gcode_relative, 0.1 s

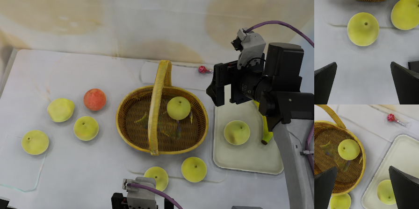R 336 -180 223, 66 39 -64, 37 -91 -17, 84. L 56 10 112, 75 -19 -63, -12 -98 15, 87. Camera 3 4 864, 40 -2 -92, -1 -100 2

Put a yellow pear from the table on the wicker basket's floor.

T1 G91 G1 X-3.4 Y-3.6 Z3.0 A0.2 B-0.5 C0.4 S84.9
T2 G91 G1 X-1.0 Y-1.0 Z-2.6 A-0.1 B-0.1 C0.2 S87.0
